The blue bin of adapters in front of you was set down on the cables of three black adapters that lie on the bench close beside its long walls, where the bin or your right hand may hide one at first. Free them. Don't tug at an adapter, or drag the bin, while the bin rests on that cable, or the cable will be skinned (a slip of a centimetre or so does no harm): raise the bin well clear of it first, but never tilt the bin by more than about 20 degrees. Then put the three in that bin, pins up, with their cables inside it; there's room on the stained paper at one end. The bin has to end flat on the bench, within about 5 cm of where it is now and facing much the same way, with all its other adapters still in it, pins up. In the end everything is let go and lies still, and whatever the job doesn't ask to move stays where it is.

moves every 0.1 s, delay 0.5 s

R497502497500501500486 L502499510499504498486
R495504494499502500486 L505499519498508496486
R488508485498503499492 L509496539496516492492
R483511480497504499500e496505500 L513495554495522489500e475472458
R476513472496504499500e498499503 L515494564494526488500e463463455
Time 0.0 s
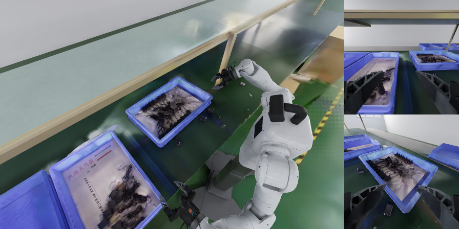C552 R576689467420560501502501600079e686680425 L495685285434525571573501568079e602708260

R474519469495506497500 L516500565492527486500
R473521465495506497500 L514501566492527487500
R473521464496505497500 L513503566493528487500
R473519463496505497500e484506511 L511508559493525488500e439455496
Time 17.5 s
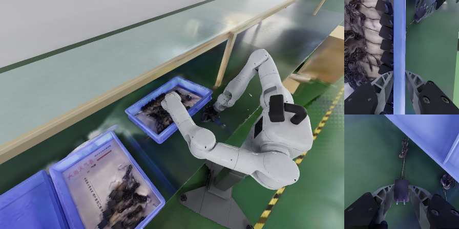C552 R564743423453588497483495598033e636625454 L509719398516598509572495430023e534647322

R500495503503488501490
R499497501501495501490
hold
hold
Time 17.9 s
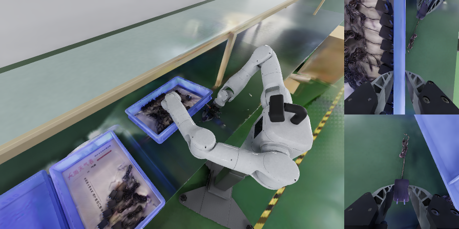C552 R565740423455588482444489582033e637620452 L509719398516598509572495430023e534647322

hold
hold
R499490503
R498481506499499501490
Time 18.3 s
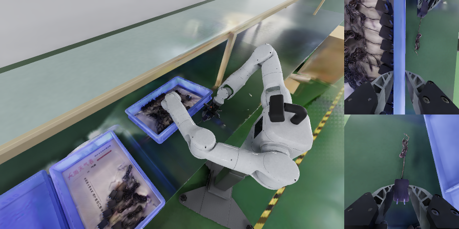C552 R565738423457588477433486573033e637617451 L509719398516598509572495430023e534647322

R494460511498499502490
R492445516498499503490
R485438522499499504490
R484440526499499504490
R482455527499506503490e515488490
R483471525499513501490
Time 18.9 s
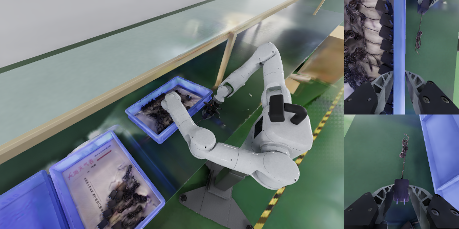C552 R565731425458587474432489573033e641612449 L509719398516598509572495430023e534647322

R482483522497524497490
R478487525496533495490
R476494526496535495490
R476500527496536494490
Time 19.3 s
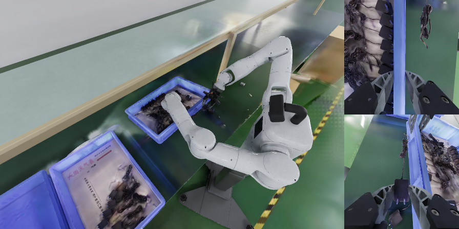C552 R560711432455585472433489573033e647604444 L509719398516598509572495430023e534647322

R478507524496535494490
R480510522496534494490e471509507
R484515518497529494490e470509506
R486517515497524495490
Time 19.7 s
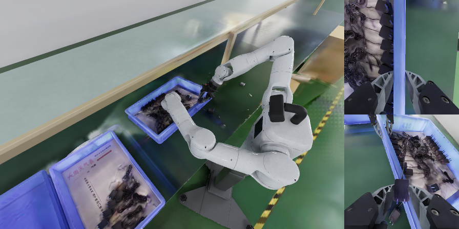C552 R551704444451586489472496596033e646604444 L509719398516598509572495430023e534647322

R488530514497525494490
R488541516498527493490
R493548512498525493490
R496548508498523494490e464531504
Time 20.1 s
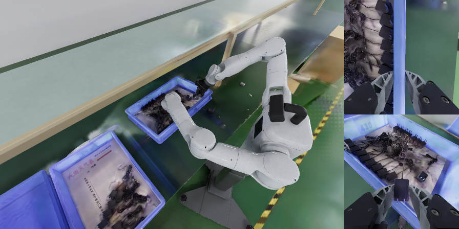C552 R543707454457590508521502598033e636606445 L509719398516598509572495430023e534647322

R499537504499515495490e479529506
R500527499499508497490
R501518499499504499490
R502514498
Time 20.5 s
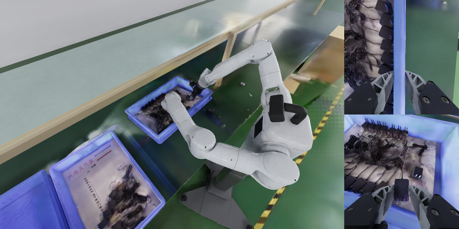C552 R538720460469593518556503582033e621611446 L509719398516598509572495430023e534647322

R501508498500500500519e504512506
R500504498500499500519e506511507
R501504498499500500516
R501502498
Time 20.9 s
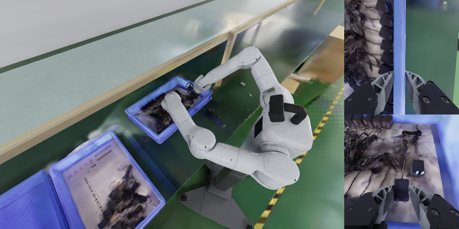C552 R538731461476595522569501573033e614619447 L509719398516598509572495430023e534647322

hold
hold
R501491499
R502482498
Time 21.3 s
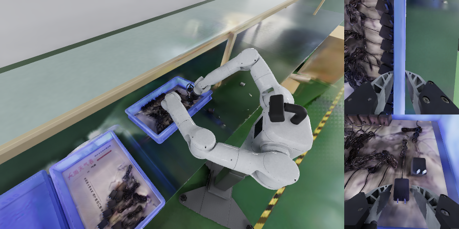C552 R538733461476594522569501573049e614622448 L508719398516598509572495431023e534647322

R507463496501498501500
R514451494502497501500e543491508
R529447492505492504500e567499512
R539450488508488507500
R548461479506491505516
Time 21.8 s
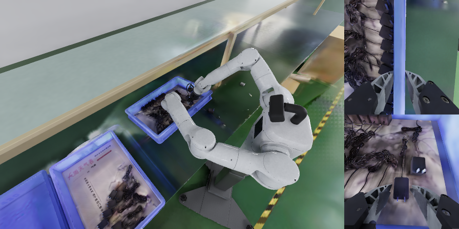C552 R538730461476595522569501573050e619621449 L508719398516598509572495431023e534647322

R547469473503496503516
R542493474500497502509
R535513475498496502500e549596491
R530539482498489503500
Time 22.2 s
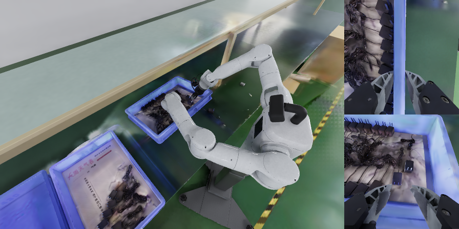C552 R547714460472592526563497578050e634620451 L508719398516598509572495431023e534647322

R529555492499483504500
R528559493497485502500e546557450
R524551496497489501500e536511467
R520537500499492499500
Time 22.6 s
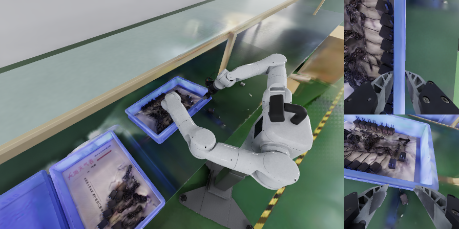C552 R567707452469590530557493582065e662639451 L508719398516598509572495431023e534647322

R517528500499495499500
R508512500e507484503
R505506500e502485506
R502502500
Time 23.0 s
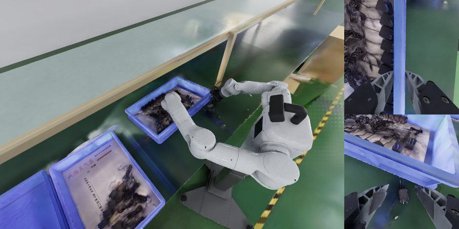C552 R575724450458588522538495592065e680672437 L508719398516598509572495431023e534647322

hold
hold
hold
R503510500499497500490
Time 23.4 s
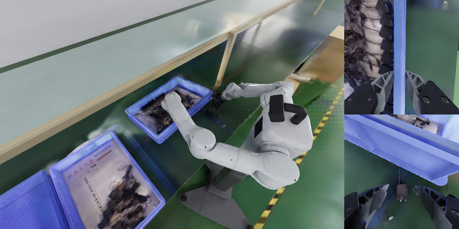C552 R580733450456588519532496595065e686669433 L508719398516598509572495431023e534647322

R506520499499493501490
R509527500499493500494e501474509
R509527500499493500500e497473513
R507523500500495498500
R505519501
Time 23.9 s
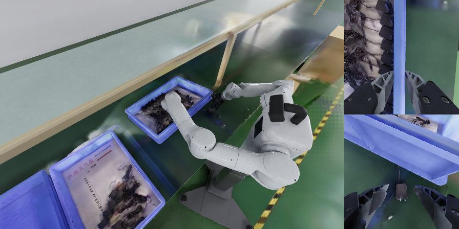C552 R580734450456588518531496595064e686667434 L508719398516598509572495431023e534647322

R501510499500500499460
R500504500500500500460
R499501500500500500460
R499500500500500500469e498496503
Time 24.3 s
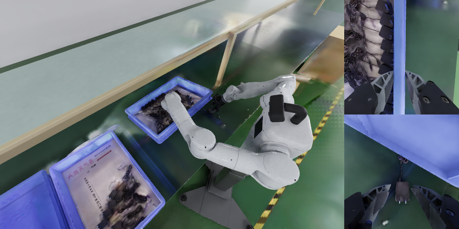C552 R582744450453587513521497598056e686660437 L508719398516598509572495431023e534647322

R500500500500500500469
R501500500500500500469
hold
hold
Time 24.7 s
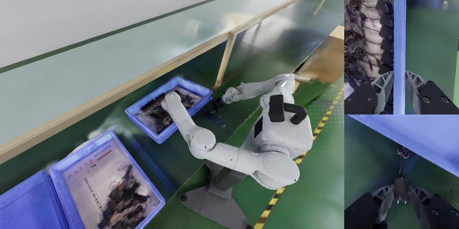C552 R583746450454588513521497598033e684659438 L508719398516598509572495431023e534647322

R504497494
R508494488
R506494489500493500490
R503495494501486500490
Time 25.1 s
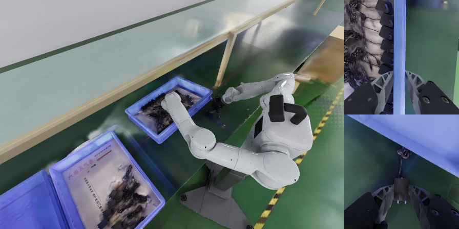C552 R582746450454588512521497598033e685658438 L508719398516598509572495431023e534647322

R502495499502477500490
R502495499503469500490e494475511
R503494500503467502490e493476510
R504494498501468503490
R505494498501472504490
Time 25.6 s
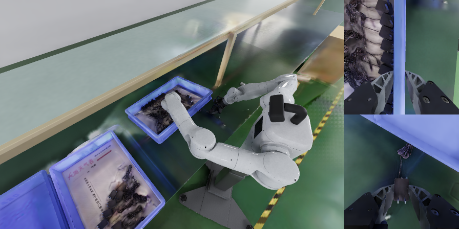C552 R585744446453588508511497599033e687656437 L508719398516598509572495431023e534647322

R503493499501475505490
R502495499500483503490
R501496501500490502490
R500497500500495501490
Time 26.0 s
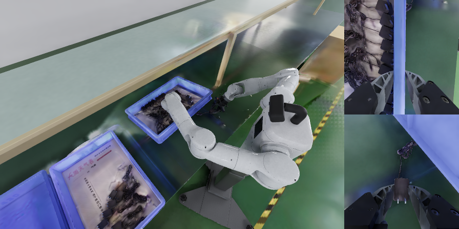C552 R585742444450586490471494595033e685650440 L508719398516598509572495431023e534647322

R499499501
hold
hold
hold
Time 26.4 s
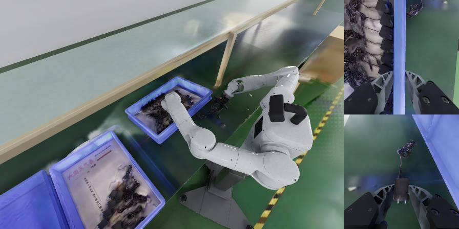C552 R586740443451583475443492582033e684648441 L508719398516598509572495431023e534647322

hold
R499491499500498502490 L500504499
R499482498499497503490 L501509498501500502490
R496464496498495506490 L503518497504500504490
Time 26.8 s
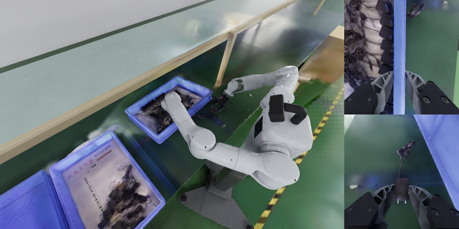C552 R586739443451583473441491580033e684648441 L508719398516598509572495431023e534647322

R493450495497493508490 L505524496505500505490
R486455503497497508490 L504525496505500505490
R481467511497501506490e496496504 L504523497505500505490e495507482
R479480517497515501490e495495505 L503518498504500504490e497504487
R478487521496528497490 L501513498502501503490
R475493522495533496490 L501510499501501502490
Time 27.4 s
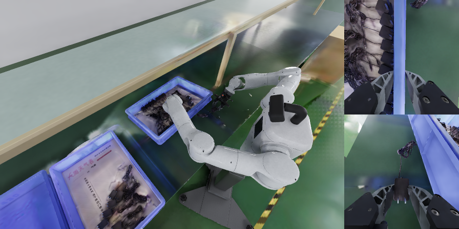C552 R586730442450580468437491577033e686648439 L509724397512598512572499431023e532649318

R470495526495533497490 L501510499501500502490
R470501525495532496490 L501509499502500502490
R472504524496531496490 L501508499
R477508520497526496490e473493519 L500504499501500501533
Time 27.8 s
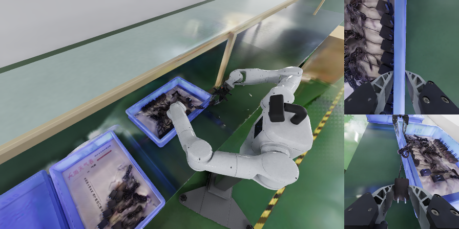C552 R578718447442576473449492586033e686647439 L511732396507598518572508431023e530652311

R481510516498522496490e472490518 L500502500500500501533
R483520517499523495490 L500503499500500501528
R482526519500525493490 L500505497499500500508
R485534517501526492490 L500496494
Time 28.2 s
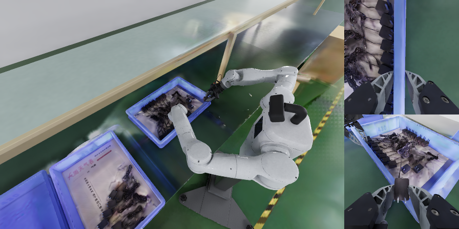C552 R567718459439579498497501600033e681648443 L511735396505598520572510431023e530653309

R486538515501526492490 L498487492
R490538511500523493490 L497469488499500501524
R491533511501520493490 L496458484499500501524
R495525507501512495490 L498460473500501501515
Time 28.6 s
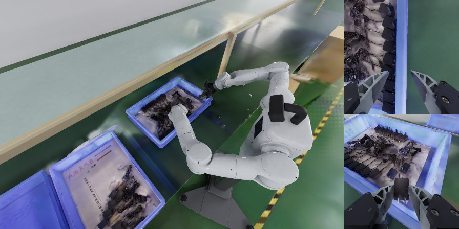C552 R558724468449583520539502592033e665645451 L511734397504597522572513432054e530653308

R496519503500506498490e482509501 L500469465e496487462
R500515502e493509500 L502482470e498493469
R501513500 L503489481
R501508499500500500517 L503497490
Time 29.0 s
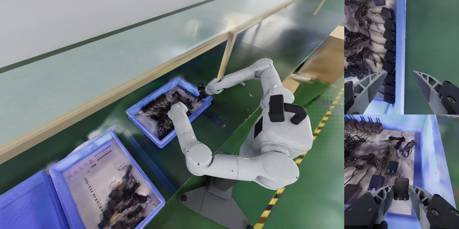C552 R554736474464587535566497575033e648644456 L510725393504598521572512431070e529649304

R500503500501500500517 L501501495
R500501500500500500515 L501504498
L501504498
L501503498
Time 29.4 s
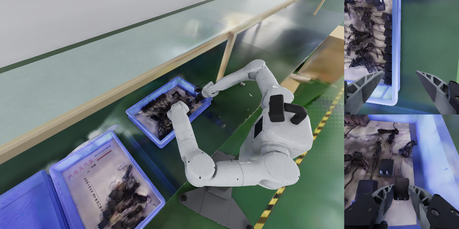C552 R553744475470588538572495569033e640646456 L510713382503598521571513431078e527643293

L501503498
L500502499
hold
hold
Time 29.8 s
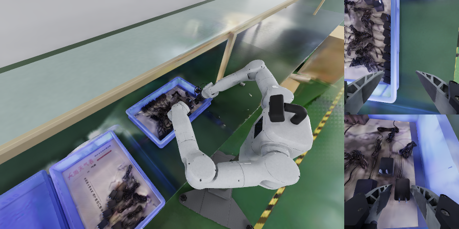C552 R553744475470587538572494569048e639647456 L510712382503598521571513431078e527643291

hold
R500490500
R501480499
R501458494500500501531
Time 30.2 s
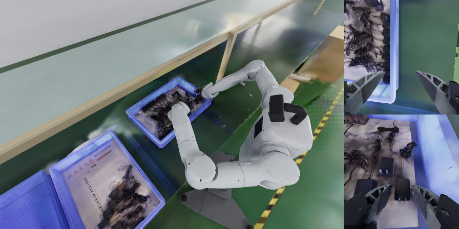C552 R553745475470588538572495569049e639647456 L511713381503598521571512431078e527643291

R502443490500499501531
R504441487501499502518
R507446485
R506461487
R502472492
R501487496
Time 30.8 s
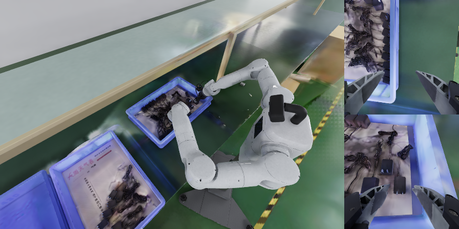C552 R556732473472588538572493569077e645644456 L510713381503598521571512431078e527643291

R499494498
R499498499
R499498499
R499498499
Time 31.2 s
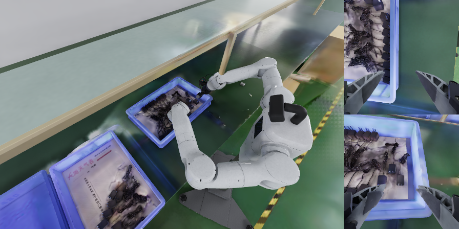C552 R559716469471588538572493569079e652642455 L510713381503598521571512431078e527643291

hold
hold
hold
hold
hold
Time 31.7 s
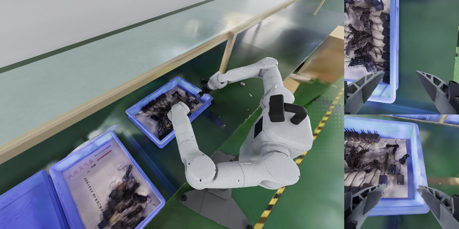C552 R559715468471588538572494569079e653642455 L510713381503598521571512431078e527643291

hold
hold
hold
hold
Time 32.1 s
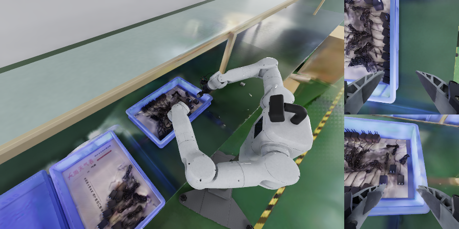C552 R558715468470587538572494569079e653642455 L510713381503598521571512431078e527643291

hold
hold
hold
hold
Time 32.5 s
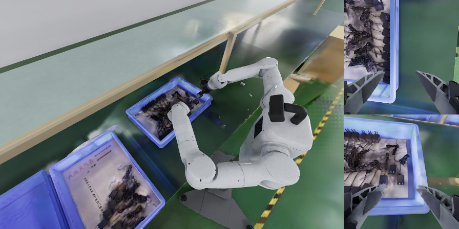C552 R558715468470587538572494569079e653642455 L510713381503598521571512431078e527643291

hold
hold
hold
hold
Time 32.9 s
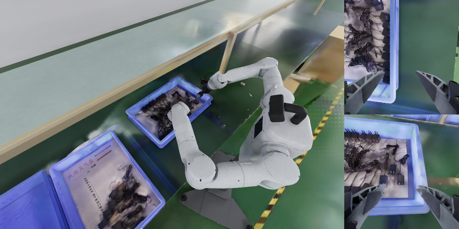C552 R558715468470587538572494569079e653642455 L510713381503598521571512431078e527643291

done
